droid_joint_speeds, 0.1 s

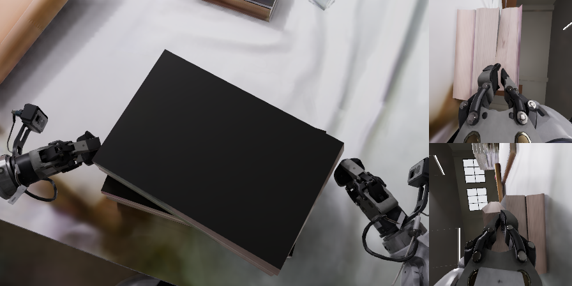R joints -81 -54 80 -90 29 0 43, 474 -173 140, 62 77 -12, -8 -10 -99, 0. L joints 101 -15 -60 -96 -59 -42 -25, 350 290 139, 68 -73 -12, 9 -8 99, 0. Camera 247 10 877, 24 8 -97, 33 -94 0

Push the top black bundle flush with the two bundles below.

[-0.02, 0.01, 0.01, -0.01, 0.00, 0.00, 0.00, 1.00, 0.00, 0.00, 0.00, -0.01, 0.00, 0.01, 0.02, 1.00]
